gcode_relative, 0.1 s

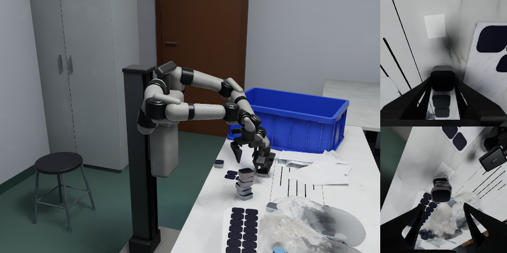R 483 -198 186, 1 5 -100, 75 66 4, 82. L 516 36 21, -2 -1 -100, -100 1 2, 46. Base. Camera 744 -1685 871, -31 89 -34, 95 33 0

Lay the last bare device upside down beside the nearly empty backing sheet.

T1 G91 G1 X0.9 Y-2.5 Z-0.7 A-0.8 B0.0 C-0.4 S82.8
T2 G91 G1 X0.8 Y0.5 Z-0.1 A0.1 B-0.2 C0.0 S0.4
